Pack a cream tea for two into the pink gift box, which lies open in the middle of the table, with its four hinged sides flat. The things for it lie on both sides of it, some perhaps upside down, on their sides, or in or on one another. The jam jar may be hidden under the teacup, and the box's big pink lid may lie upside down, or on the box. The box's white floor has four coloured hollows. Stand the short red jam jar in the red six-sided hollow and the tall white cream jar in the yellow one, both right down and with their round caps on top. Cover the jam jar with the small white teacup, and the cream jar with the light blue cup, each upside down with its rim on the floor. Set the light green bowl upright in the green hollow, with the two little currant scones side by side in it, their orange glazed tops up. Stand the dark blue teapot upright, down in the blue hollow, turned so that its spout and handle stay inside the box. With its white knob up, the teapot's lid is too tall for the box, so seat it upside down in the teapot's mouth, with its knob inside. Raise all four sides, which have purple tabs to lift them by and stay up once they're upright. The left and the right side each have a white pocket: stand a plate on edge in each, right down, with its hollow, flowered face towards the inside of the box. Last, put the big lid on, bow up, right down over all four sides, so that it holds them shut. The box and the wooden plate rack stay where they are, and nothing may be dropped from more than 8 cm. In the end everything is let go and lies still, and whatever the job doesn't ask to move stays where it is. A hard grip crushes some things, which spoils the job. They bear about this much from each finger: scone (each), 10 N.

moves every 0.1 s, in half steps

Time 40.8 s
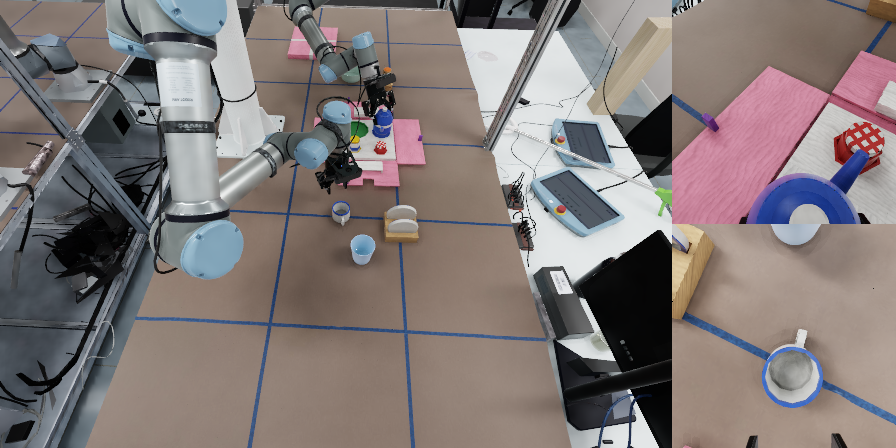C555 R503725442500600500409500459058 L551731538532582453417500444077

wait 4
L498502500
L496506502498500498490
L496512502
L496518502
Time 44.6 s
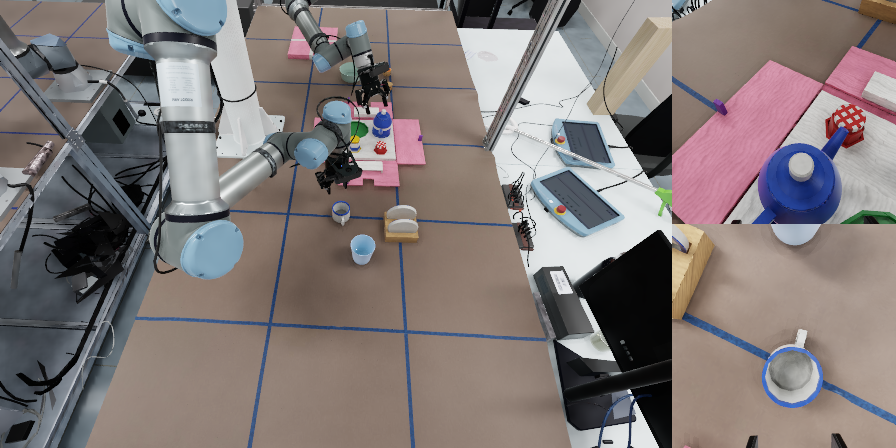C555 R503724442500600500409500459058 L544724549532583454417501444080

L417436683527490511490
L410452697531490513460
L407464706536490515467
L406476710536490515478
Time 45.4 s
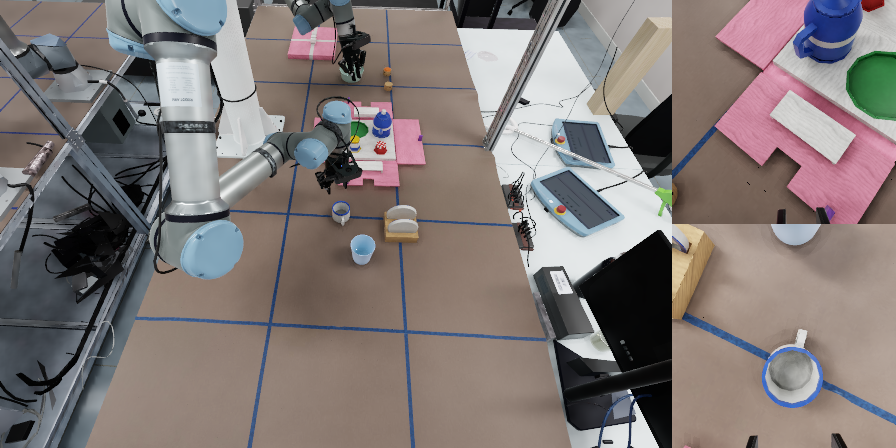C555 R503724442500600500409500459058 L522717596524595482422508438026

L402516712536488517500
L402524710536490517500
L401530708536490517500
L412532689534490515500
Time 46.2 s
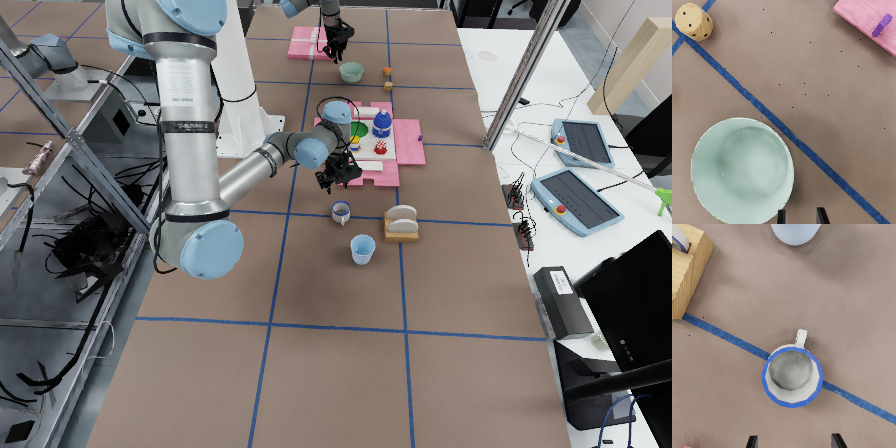C555 R503724442500600500409500459058 L503724639513599508426515435026

L482506538506498501500
L490502521
L495500511
L496498504
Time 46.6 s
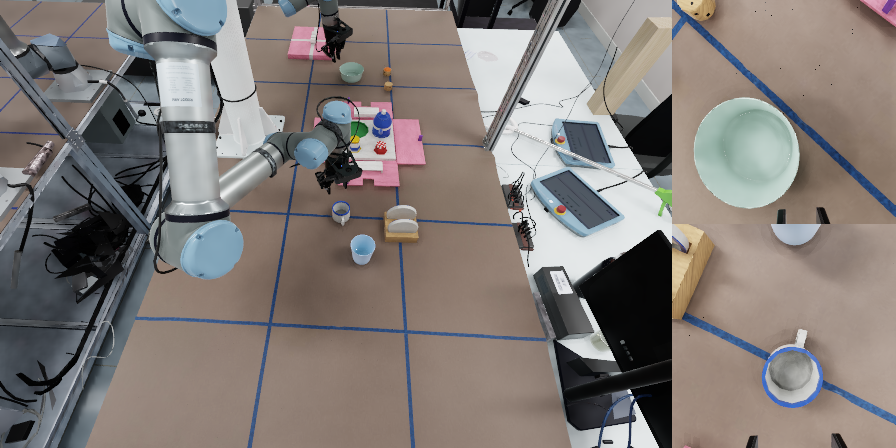C555 R503724442500600500409500459058 L501724642513599511426516435026

hold
hold
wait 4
L515514487500502502500
L526528475502506502500
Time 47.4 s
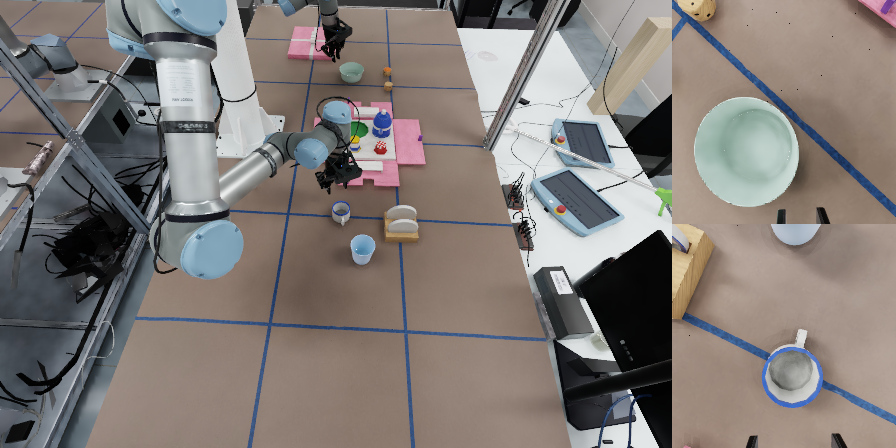C555 R503724442500600500409500459058 L501724642513599510426516435026

L541554466502508502500
L552574461502510500500
L547586469502508500500
L540590480500506500500
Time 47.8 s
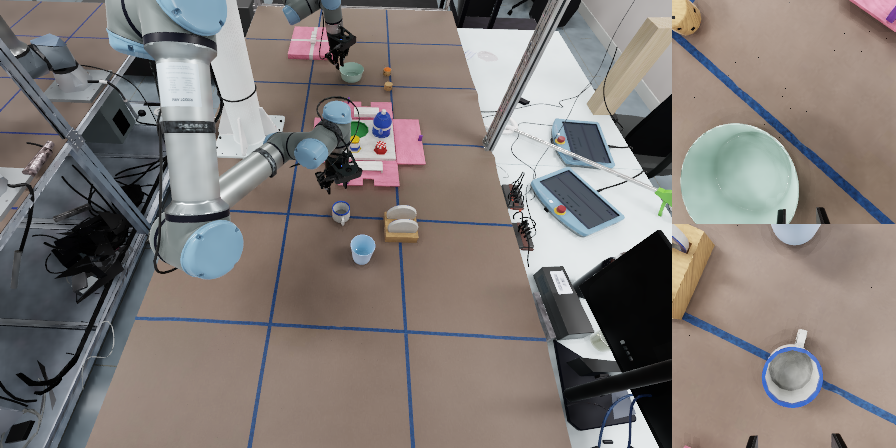C555 R503724442500600500409500459058 L506732638513599510424517438026

L527578489
L518564496
L510544499
L506528501
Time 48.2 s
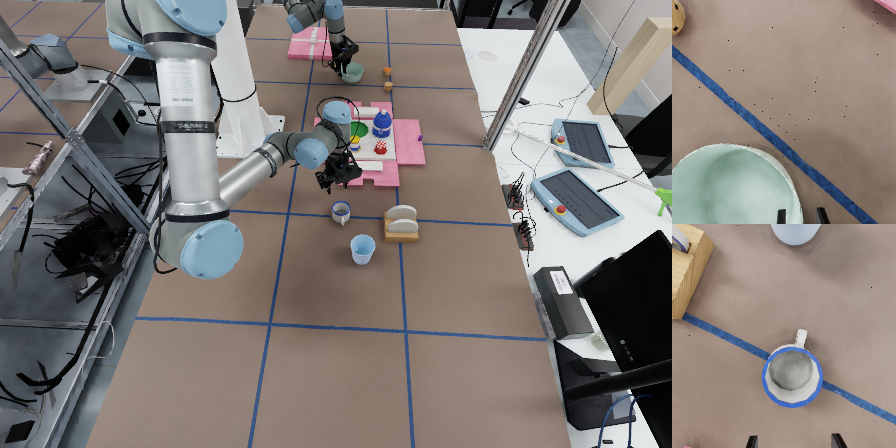C555 R503724442500600500409500459058 L509740637513599510423516439026

L502516502
L502508502
L500504500500500500475
L500504500500500500475
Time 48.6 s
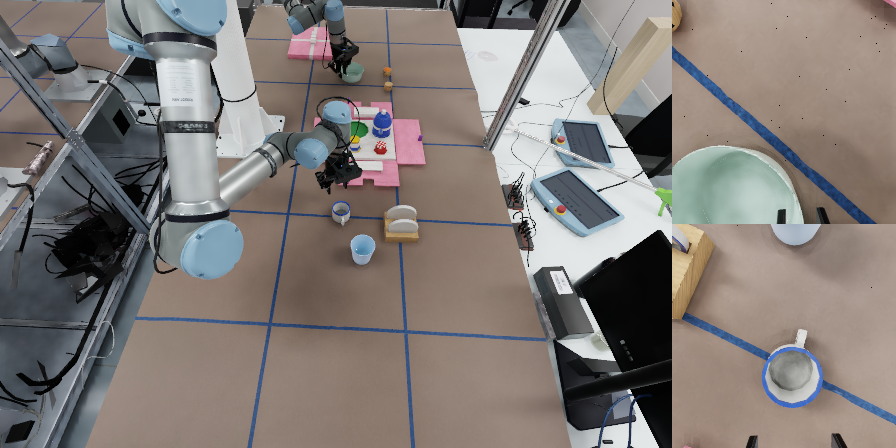C555 R503724442500600500409500459058 L509741637513599510423516439025

L500502500500500500475
hold
L500500500500500500490
L500500500500500500494
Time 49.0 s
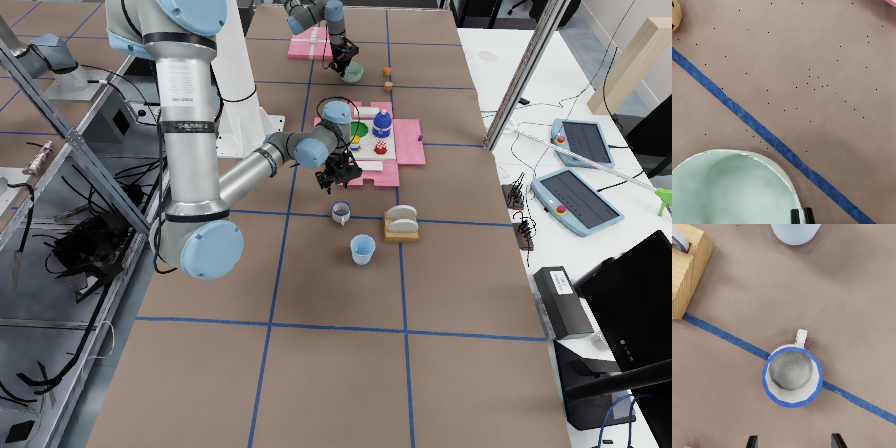C555 R503724442500600500409500459058 L509741637513599510423516439006

L500500500500500500494
L500500500500500500494
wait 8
L500486500
L500474500
L500446476
L501422450502498500494
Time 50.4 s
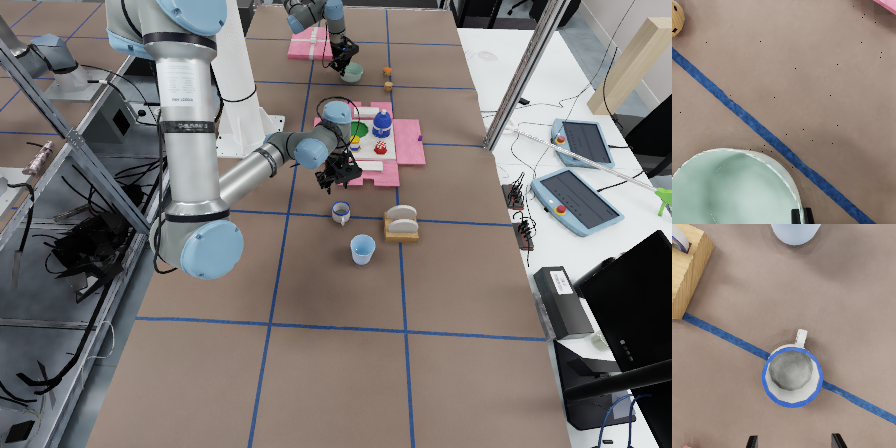C555 R503724442500600500409500459058 L509739636513599510423517439005

L504416397504498498495
L506418351504496496495
L508426314504496496495
L506436290503494494495
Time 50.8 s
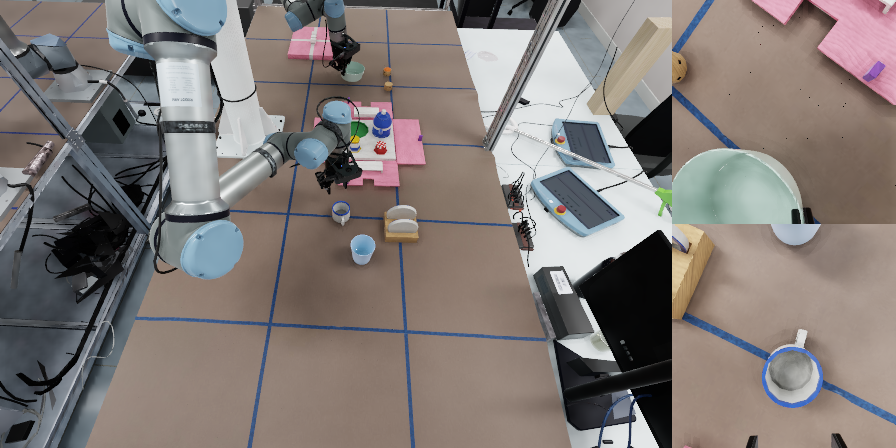C555 R503724442500600500409500459058 L510730621514598512424518438005

L505446279503494494495
L506454272505494493495
L506466270505494493495
L506474268506494495495
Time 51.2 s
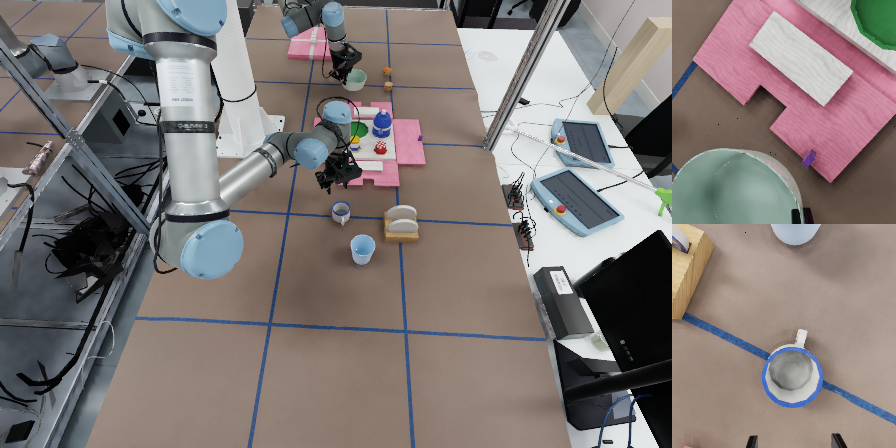C555 R503724442500600500409500459058 L511724593516598514426522436005

L506482266506494495495
L506490266505494493496
L505500264505494493496
L505508264505494493496
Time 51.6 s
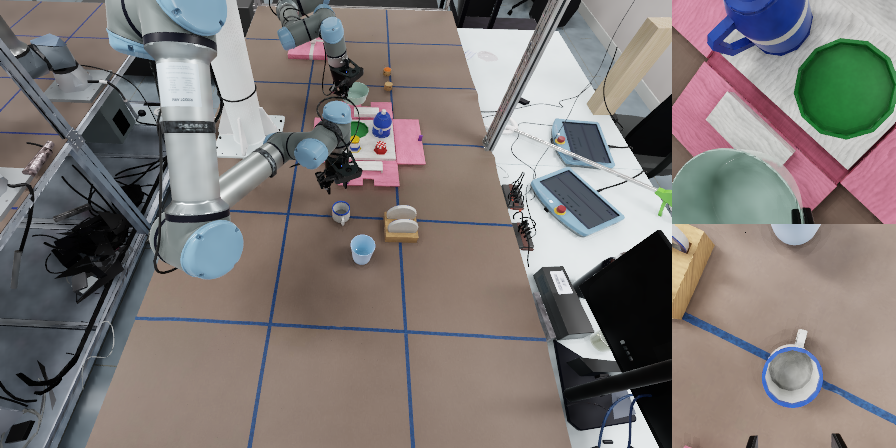C555 R503724442500600500409500459058 L512724565518597517428525435005

L507520276505494493496
L506530286506494495496
L505544339504494496496
L501556387
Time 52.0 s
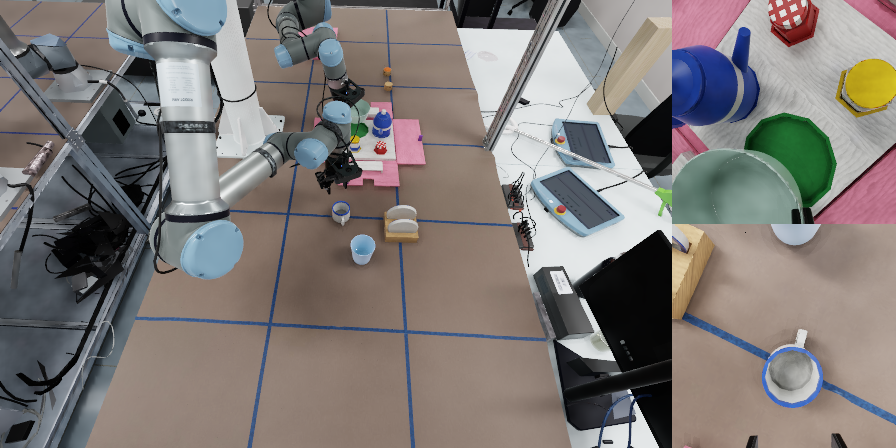C555 R503724442500600500409500459058 L513727540520596519430528434005

L500552434
L501546464
L500532482
L499520492
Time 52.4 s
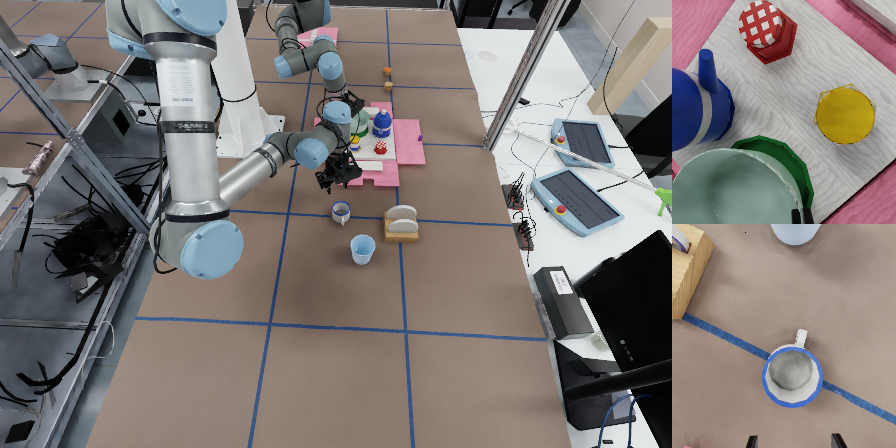C555 R503724442500600500409500459058 L513733534520596520431528433005

L500510496
L500504498
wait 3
L502500498
L502502498498500502496
L504508498
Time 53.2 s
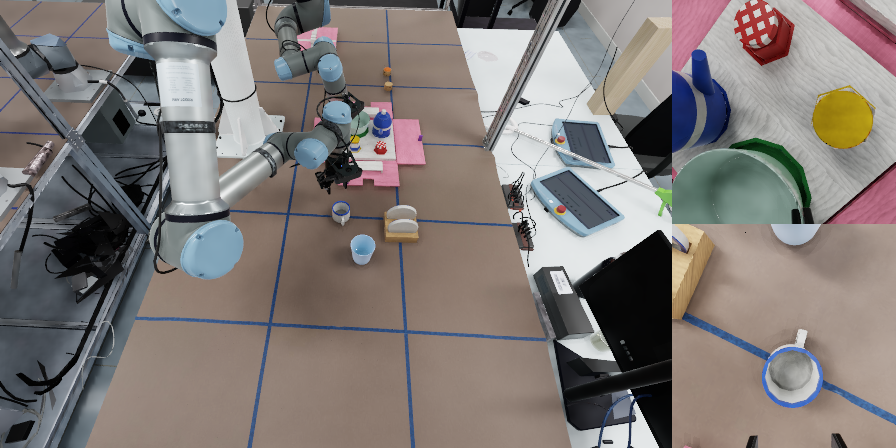C555 R503724442500600500409500459058 L513734534520596519431528433005

L504512498496500502496
L506514497
L506514499
L504514504
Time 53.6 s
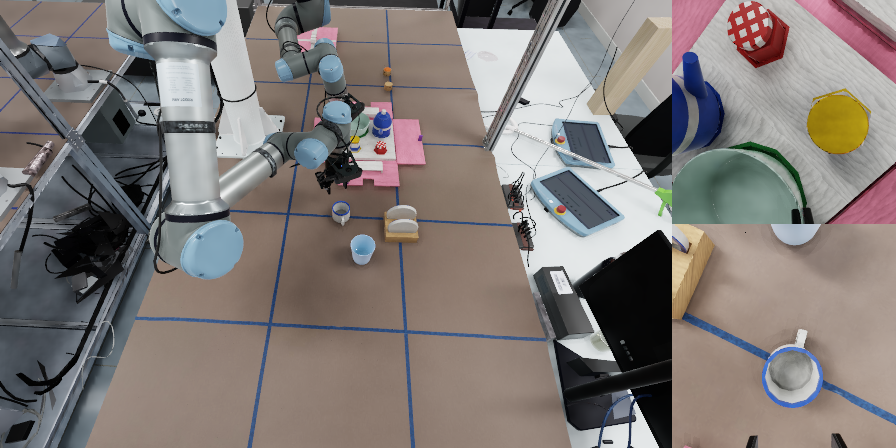C555 R503724442500600500409500459058 L513735533520596518431527433005

L505510506
L505508506
L505504506
L505504506
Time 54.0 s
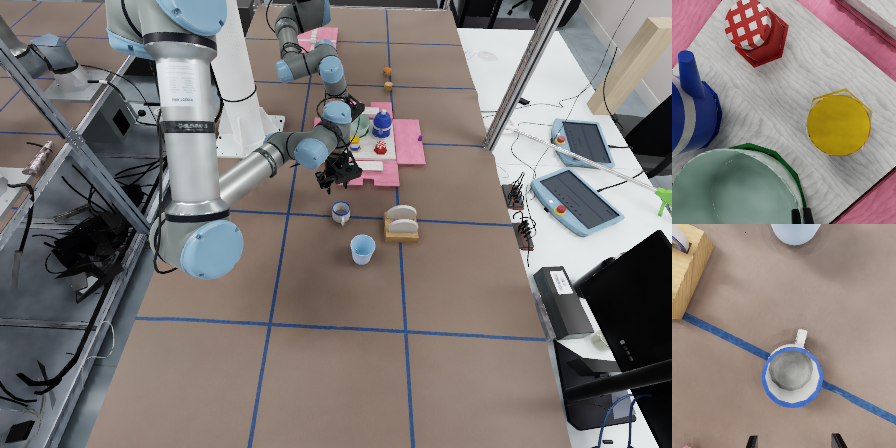C555 R503724442500600500409500459058 L513736533520596518431526433005

L502502504
L502500504
hold
hold
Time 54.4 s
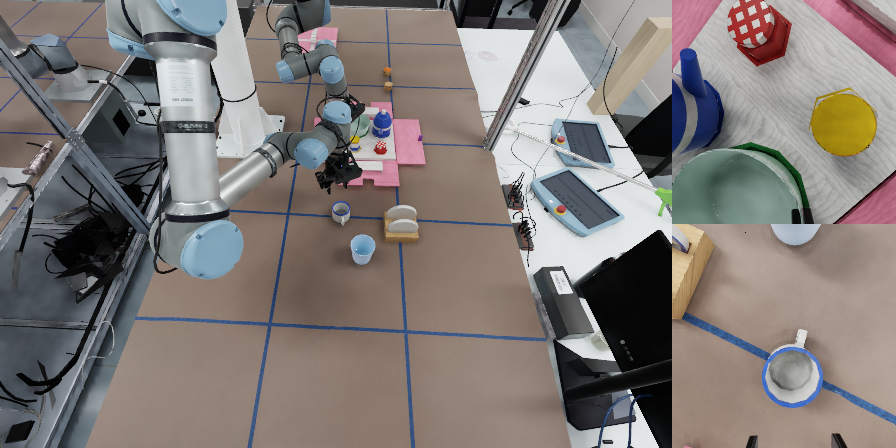C555 R503724442500600500409500459058 L513737534520596518431526433005

hold
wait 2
R505512487500500500526 L500500498498500500516
R511524473500500500526 L500500498498500500516
R520552454500502500526 L495480494498500500516
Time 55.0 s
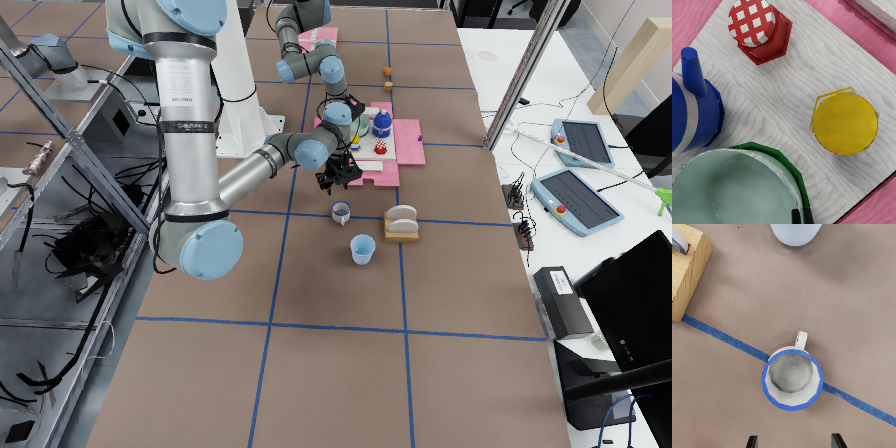C555 R503726440500600500409500459063 L513737534519596518431526433011

R528574437500502500526 L491460491498500500516
R525588445500502500515 L487432487482504502540
R520594456 L481408486464508501540
R513590471 L478398484436512504540
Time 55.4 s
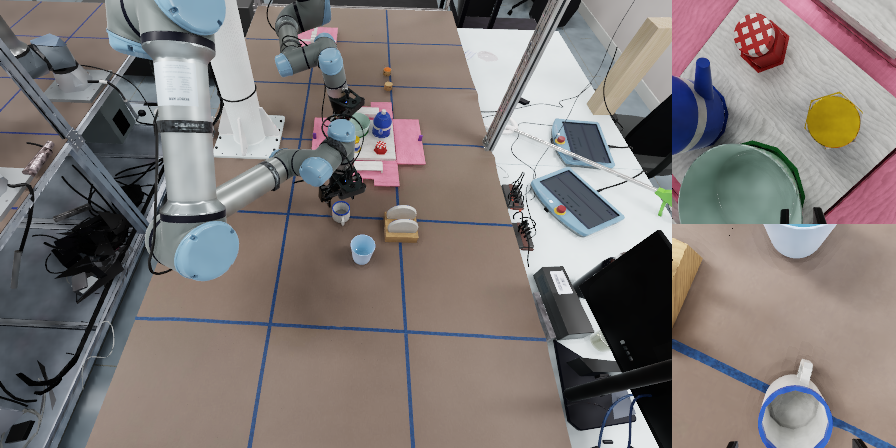C555 R506735434500600500408500460084 L512730532519598511430521432028

R506586483 L477394486414518504540
R503570492 L477394488396520504540
R500556498 L477394490384522505531
R500536500 L475392492378524506519
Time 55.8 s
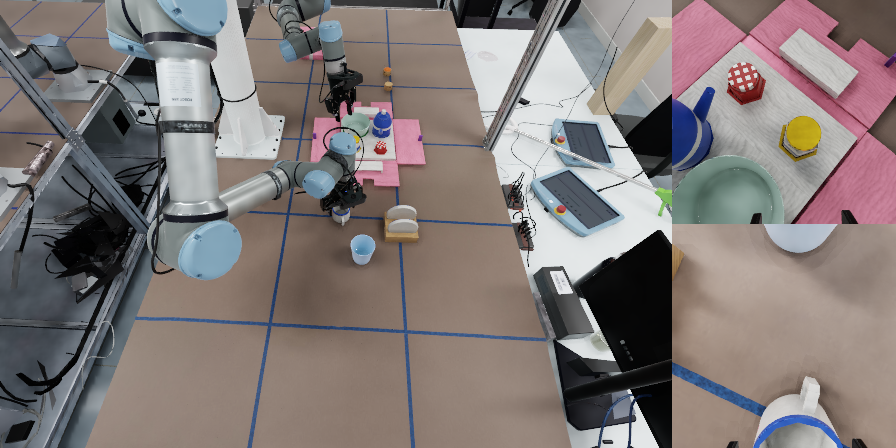C555 R507744432500600500408500460084 L510719530517594470425493434068

R500522500 L474390497374526506519
R500512500 L474388499372526504506
R500506500 L472388503370526504500
R500504500500500500460 L473388507368526505500
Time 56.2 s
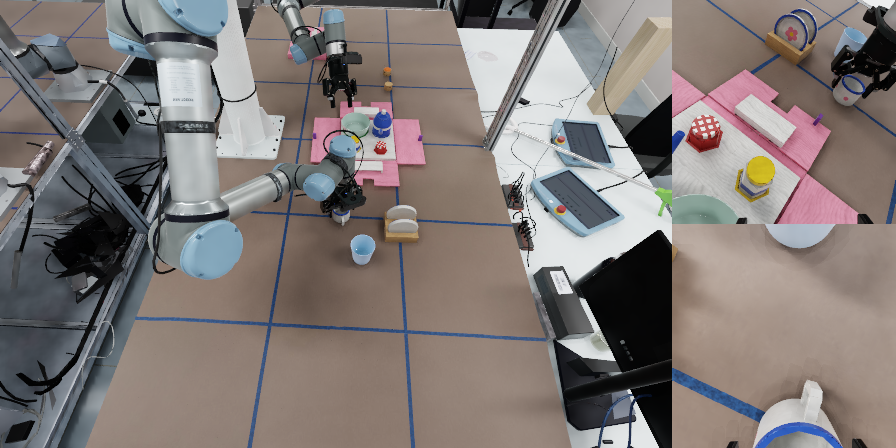C555 R507746432500600500408500460084 L507707528511570429420464452081

R500502502500500500460 L471386509362528505500
R500502502500500500460 L471390513368528507500
L471394517372526506500
R500500500500500500460 L474410519390524505500
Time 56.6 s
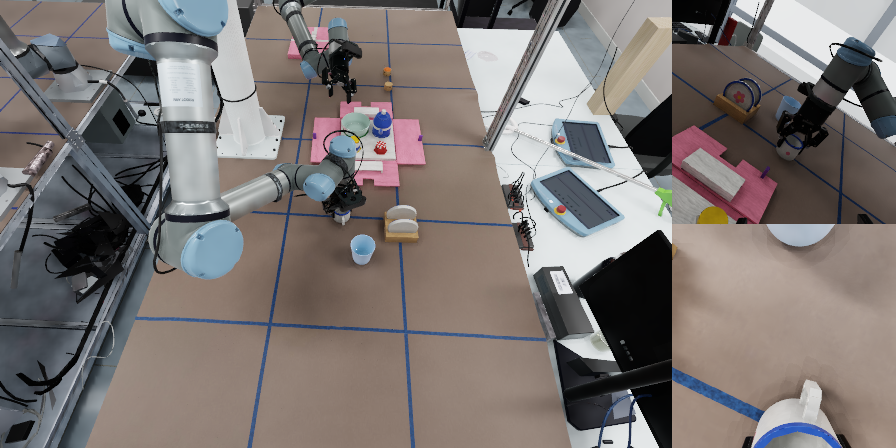C555 R507746433500600500408500460063 L505696527503533406418447479081

R500500500500500500460 L478424520410520505500
R498500500500500500460 L484446520434514504500
R498500500500500500460 L489468515460510502500
R498500500 L493484509478506502500
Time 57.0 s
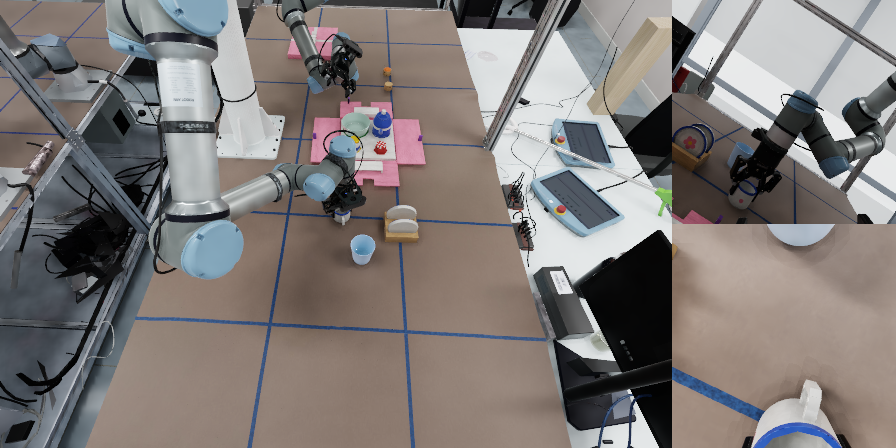C555 R507746433500600500408500460063 L503688529496503400418443501081

R498500498 L496494502490502501500
R498500498
R498498498
R498498498
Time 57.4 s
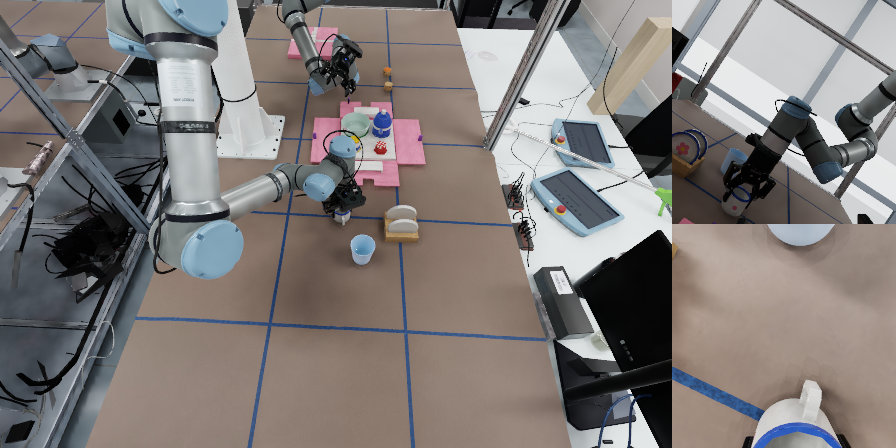C555 R507746433500600500408500460063 L503688529495500400418443504081

R498500498
hold
hold
hold
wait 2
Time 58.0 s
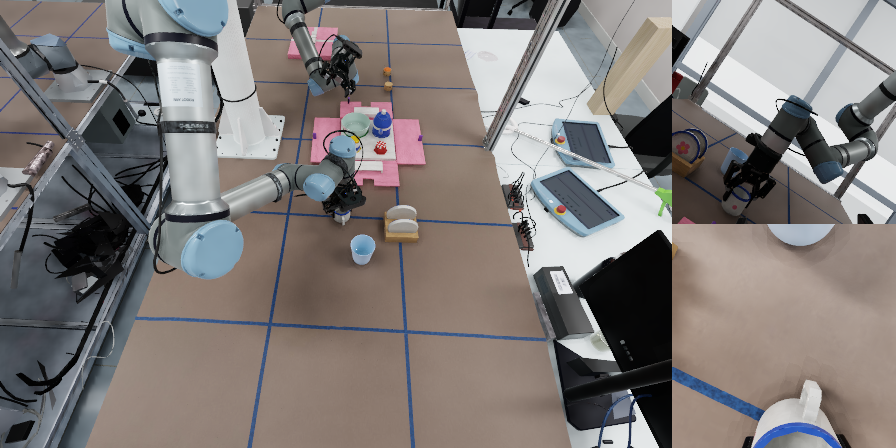C555 R507746433500600500408500460063 L503688529496500400418443503081

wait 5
R498486498
R498472500
R498440522512498499490
R502410546526496496490
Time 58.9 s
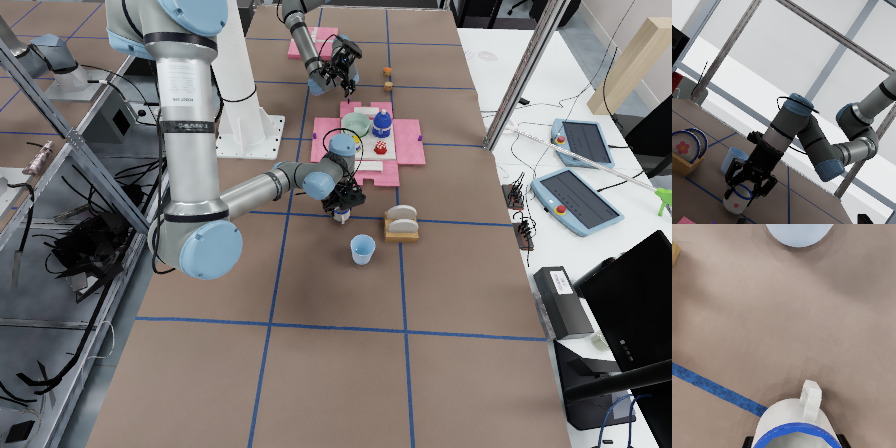C555 R506743433500600501408501460063 L503688529495500400418443504081

R503392596553492491490
R504380642577490487490
R503376677595488485490
R501372697607486482490
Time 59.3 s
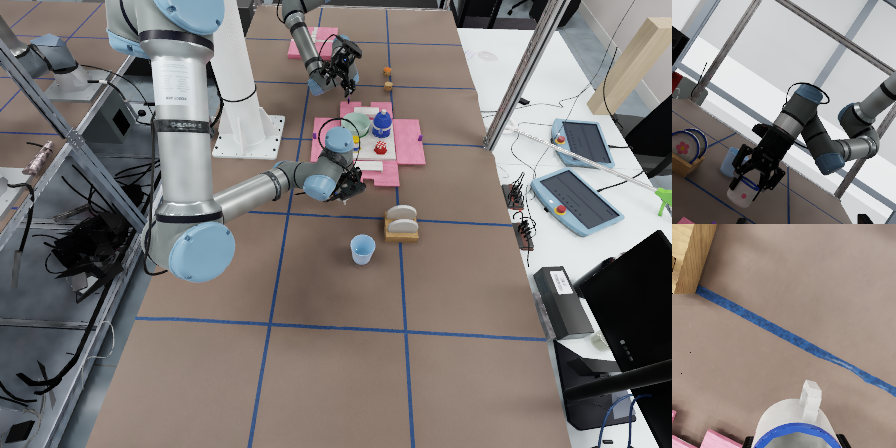C555 R507731449505596529410517459063 L503688529495500400418443504081

R497372703611486481490
R498368707615486481490
R496366707615484481490
R494368708617484481490
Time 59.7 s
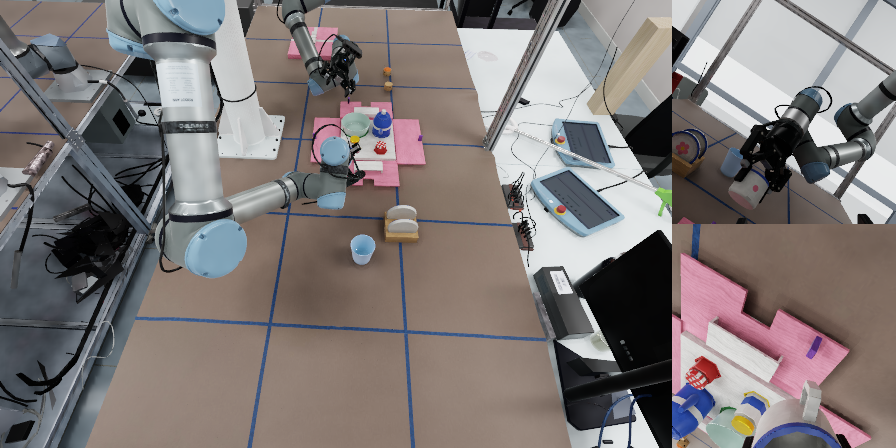C555 R508716475509571570415542468063 L503688529495500400418443504081

R494368706617484481490
R493368704617484481490
R494378685607486484490
R494388667597486485490
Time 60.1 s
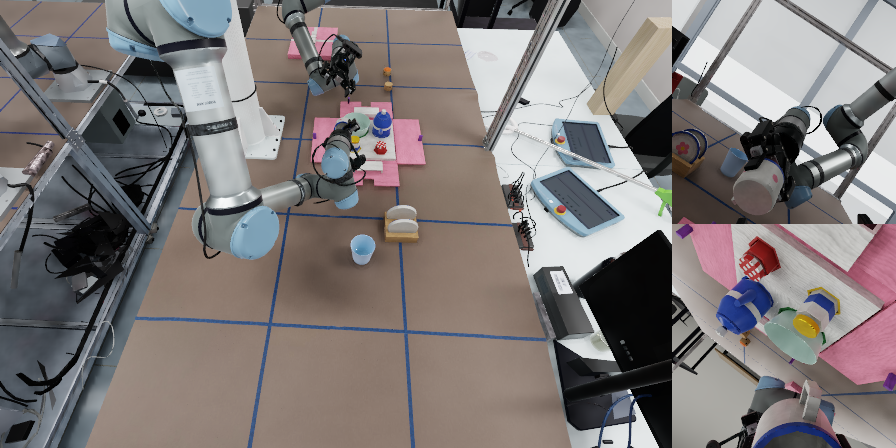C555 R508701500508531595421560488063 L503688529495500400418443504081

R494412629575490489490
R495434597558492492490
R496456561536496495490
R497474536522498498490
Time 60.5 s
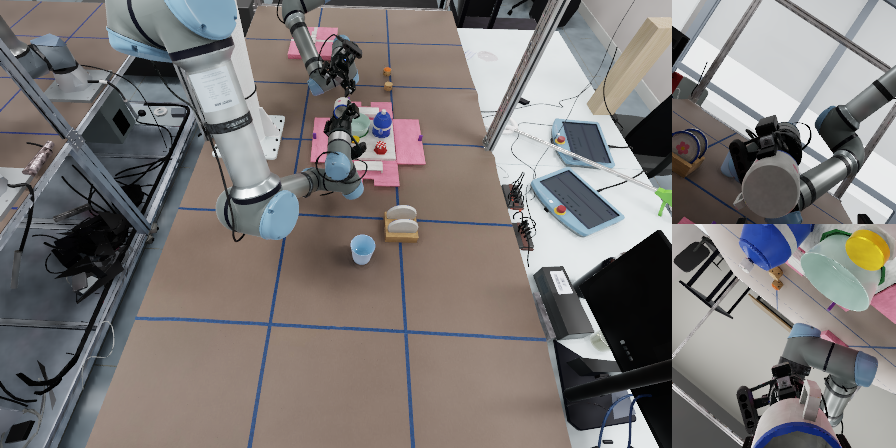C555 R507692513506504600423564501063 L503688529496500400418443504081

R500486518512498499490
R501492508
R500496504
hold
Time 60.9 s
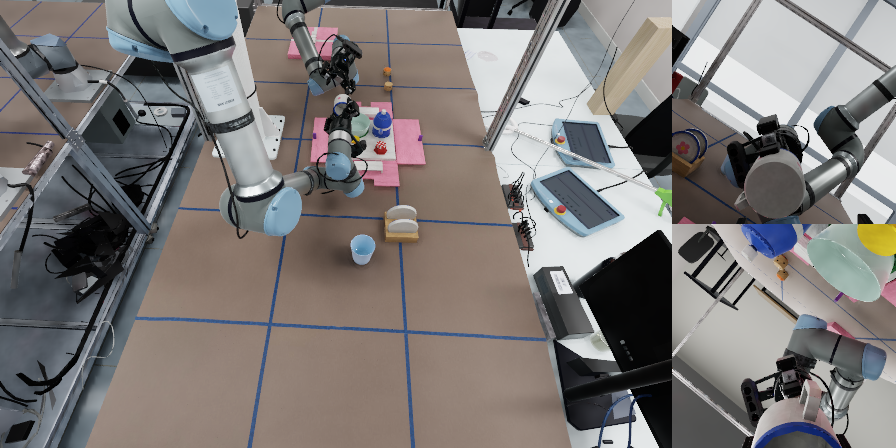C555 R507691514505501600424564503063 L503688529496500400418443504081

hold
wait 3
L505502491
L513504485
L523508464
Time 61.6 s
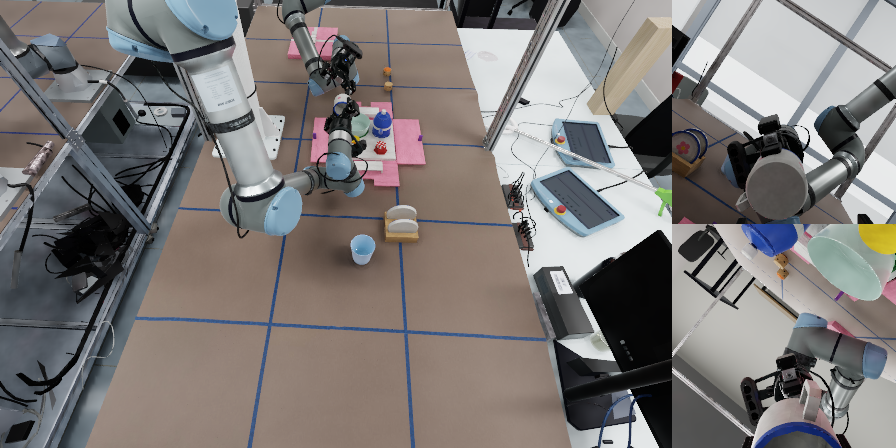C555 R507690515505500600424564503063 L503688528496500400418443503081

L531510447502502500500
L530510431
L525508423
L516504420
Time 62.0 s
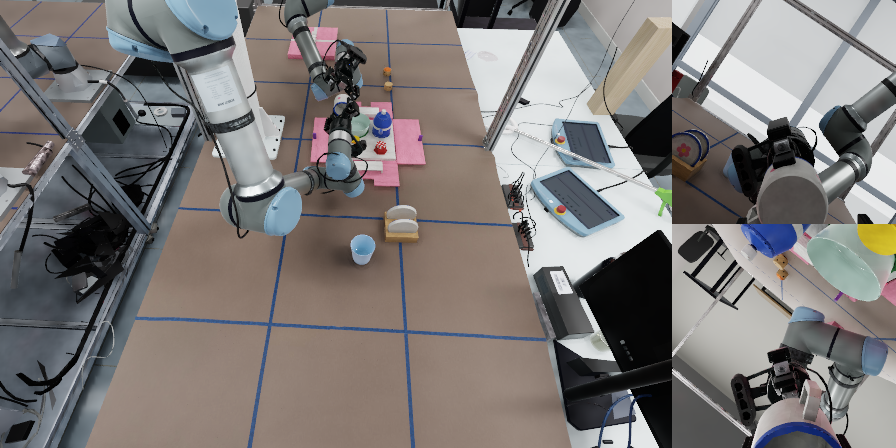C555 R507691514505501600424564503063 L507690521495501400418443504081

L508502421
L503502425
L497502430
L495502444
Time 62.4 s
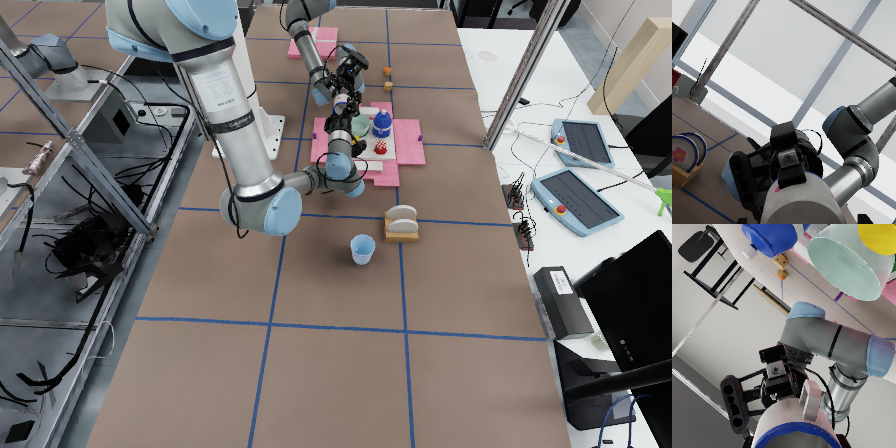C555 R507690514505501600424564503063 L508690512495501400418443504081

L496502456
L495502470
L496502482
L495502490
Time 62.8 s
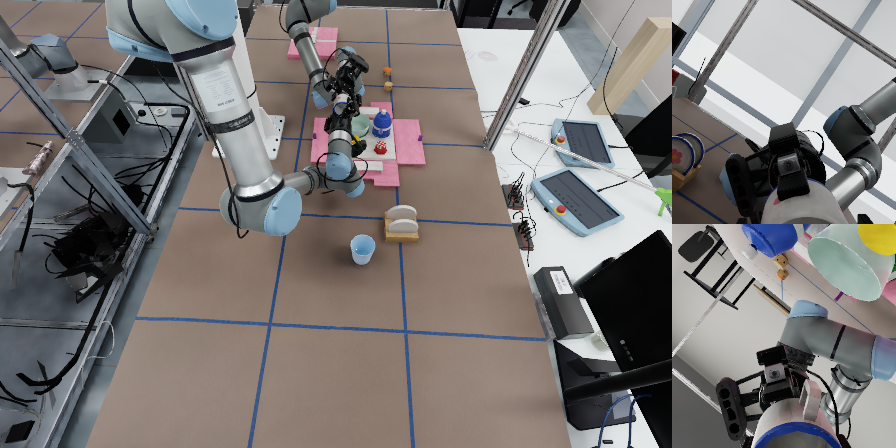C555 R507690514505501600424564503063 L508690508495501400418443504081

L495502494
L496502496500500500460
L498500498500500500460
L498500500500500498460
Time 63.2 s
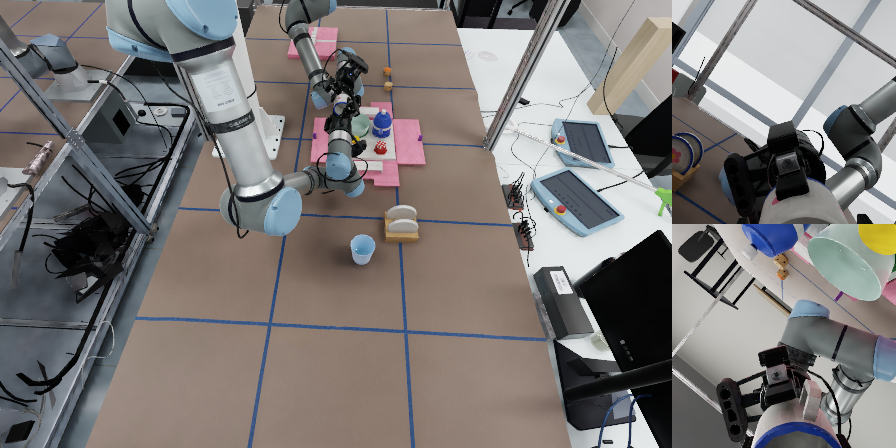C555 R507690514505500600424565503063 L507690507495501400418443504073

hold
L500500502500500500460
L500500502500500500460
L500500502500500500460
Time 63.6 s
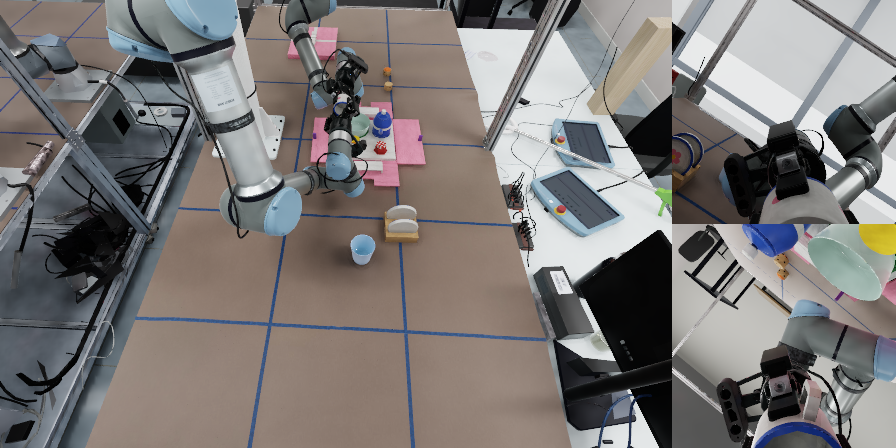C555 R507690514505500600424565503063 L507690507495501400418443504063

L500500502500500500460
hold
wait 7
R500502498500500500514
R500502498500500500514
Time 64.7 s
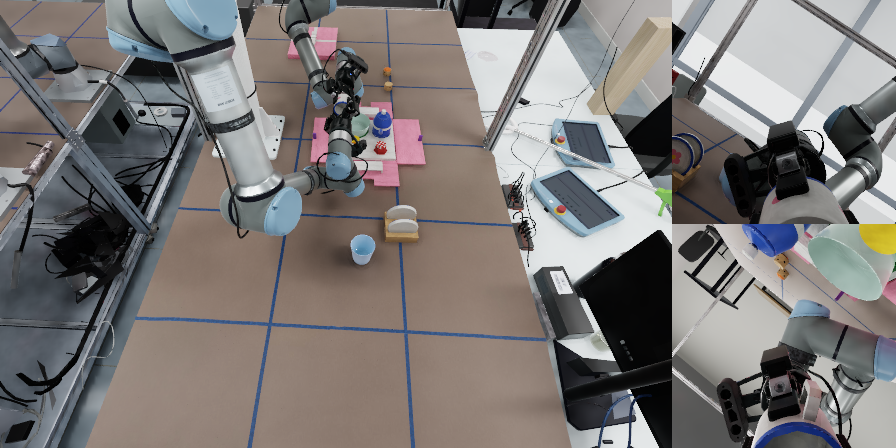C555 R507690515505500600424565503063 L507690507495501400418443503063

R500502498500500500514
R500502498500500500514
R500500498500500500514
hold
